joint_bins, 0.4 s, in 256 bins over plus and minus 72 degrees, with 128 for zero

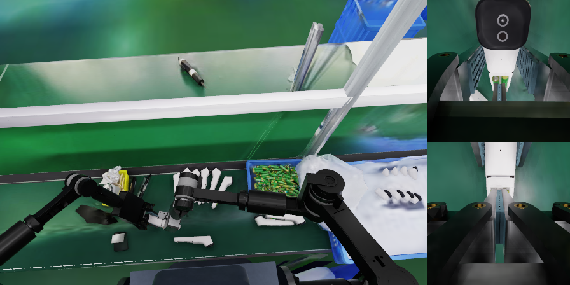R joints -16 108 -59 74 71 4, 291 150 39, 7 27 -96, 96 -27 -1, 0. L joints 19 24 -104 73 -66 76, 308 205 24, -14 -46 -88, 96 -28 -1, 34. Camera 38 -20 1194, 46 -3 -89, -7 -100 -1

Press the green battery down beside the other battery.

127 128 128 127 128 128 0 128 128 128 128 128 128 69
